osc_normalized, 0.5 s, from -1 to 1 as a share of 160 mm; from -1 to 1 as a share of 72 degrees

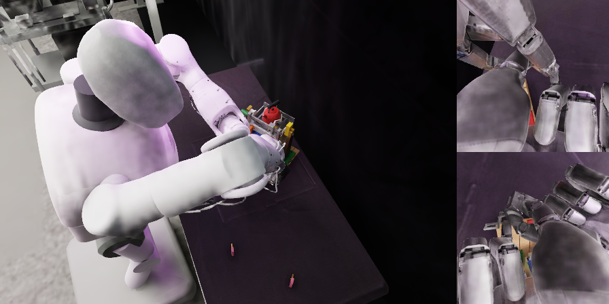R 428 -121 121, -36 -1 -93, -91 20 35, 29, tips -51 -75 196, -48 -113 196, -27 -77 96, -7 -80 91, 11 -88 81. L 416 -123 108, 19 -93 -32, -46 21 -86, 29, tips -49 76 193, -48 115 194, -27 77 97, -6 80 92, 12 87 83. Camera 120 -559 1063, 22 52 -83, 92 -40 -1

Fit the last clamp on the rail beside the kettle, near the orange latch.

[-0.021, 0.002, -0.045, 0.004, 0.002, -0.001, 0.49, 0.007, -0.012, -0.005, 0.006, 0.015, -0.005, 0.000, 0.000, 0.000, 0.000, 0.000, 0.000, 0.000, 0.000, 0.000, 0.000, 0.000, 0.000, 0.000, 0.000, 0.000, 0.67, 0.000, 0.000, 0.000, 0.000, 0.000, 0.000, 0.000, 0.000, 0.000, 0.000, 0.000, 0.000, 0.000, 0.000, 0.000]
